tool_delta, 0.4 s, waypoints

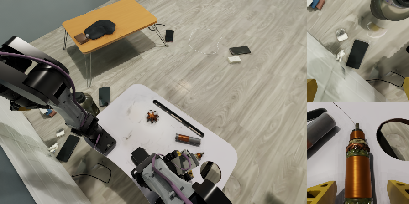R 119 637 86, 70 65 32, 44 -3 -90, 54. L -484 583 307, -2 99 11, 100 1 8, 94. Camera 914, 0 87 50, 100 0 0

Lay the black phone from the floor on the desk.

R537482475515479469512 L452496565512477542501
